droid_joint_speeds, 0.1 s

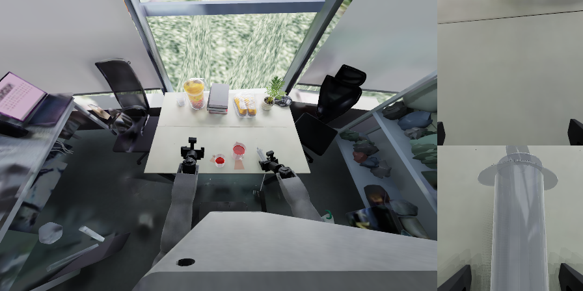R joints 19 -19 3 92 -4 -27 18, 451 -277 19, 64 24 -73, 35 -94 -1, 64. L joints -20 4 -4 -111 -2 40 -6, 489 215 160, 78 7 -62, -1 -99 -12, 89. Torso joints -100. Base. Camera 160 62 874, 44 -1 -90, 0 -100 1

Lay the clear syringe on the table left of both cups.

[-0.02, 0.00, 0.00, 0.00, 0.00, -0.05, 0.00, 0.73, 0.00, 0.00, 0.00, 0.00, 0.00, 0.00, 0.00, 0.01, 0.000, 0.000, 0.000, 0.00]
